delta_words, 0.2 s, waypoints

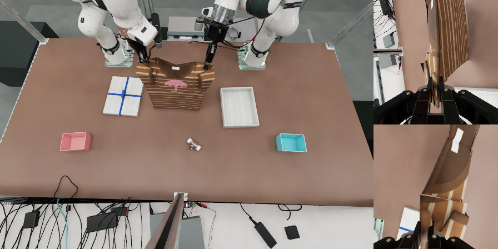R -183 589 504, 1 99 13, 17 12 -98, 13. L 89 609 483, -24 84 -48, 13 52 84, 13. Camera 1034, 0 95 31, 100 0 0

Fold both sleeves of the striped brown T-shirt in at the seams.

R right 16 down 2 near 46 tipnear 2 tipleft 2 close 13 L left 14 up 26 near 46 tipnear 2 tipleft 2 close 13
